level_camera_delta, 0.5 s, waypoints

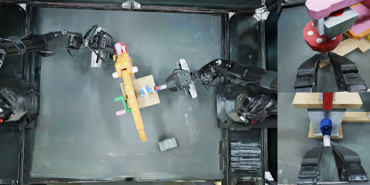R 155 777 67, -74 63 -25, -31 3 95, 14. L -27 786 199, 90 43 -13, -16 4 -99, 16. Camera 846, 6 100 5, 100 -6 0

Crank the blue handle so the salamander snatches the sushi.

R491484508502501505486 L499508498499500503484
